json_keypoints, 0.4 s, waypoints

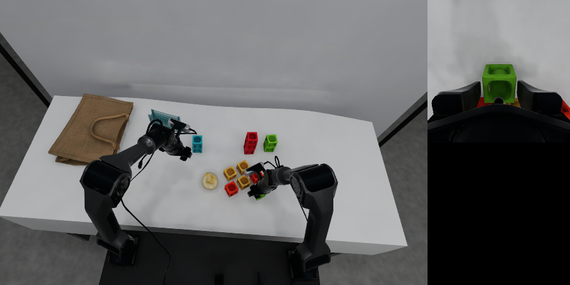R 276 -184 41, 12 8 -99, -53 85 0, 52. L 359 164 175, 24 -9 -97, 36 93 0, 66. Camera -121 2 1101, 50 2 -86, 7 -100 2
{"right": {"points": [261.5, -192.6, 159.6, 295.4, -214.3, 40.9, 257.2, -152.8, 40.9]}, "left": {"points": [330.4, 174.4, 290.6, 374.6, 204.3, 174.8, 343.9, 123.7, 174.4]}}

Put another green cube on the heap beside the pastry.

{"right": {"points": [304.1, -202.9, 212.9, 341.3, -239.1, 93.7, 294.8, -150.9, 94.1]}, "left": {"points": [330.4, 174.4, 290.7, 374.8, 204.8, 174.9, 343.7, 123.3, 174.5]}}
